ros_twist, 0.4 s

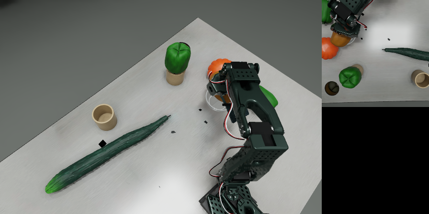R 196 -168 88, 22 -17 -96, 27 96 -11, 60. Camera 74 139 553, 34 -30 -89, -64 -77 2

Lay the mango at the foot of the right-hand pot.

twist: {linear: {x: 0.073, y: 0.095, z: -0.037}, angular: {x: 0.13, y: 0.01, z: 0.11}}
gripper: {position: 0.056}
